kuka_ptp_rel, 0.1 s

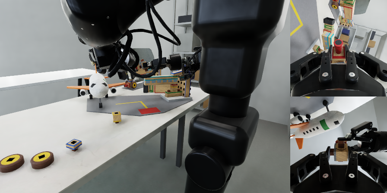R joints 21 -22 20 106 52 14 24, 353 11 210, 72 68 -12, -62 72 32, 43. L joints -31 36 -34 -90 21 -24 7, 382 50 208, 40 -87 -29, 33 -16 93, 31. Camera -131 587 296, 62 -73 -29, -77 -64 0

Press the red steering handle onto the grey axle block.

R: PTP_REL {A1 -0.18, A2 0.12, A3 -0.11, A4 -1.28, A5 -0.11, A6 1.79, A7 -1.60}
R: GRIP(0.0)
L: PTP_REL {A1 -0.06, A2 -0.64, A3 0.06, A4 1.77, A5 -0.33, A6 -2.08, A7 -0.60}
L: GRIP(0.0)
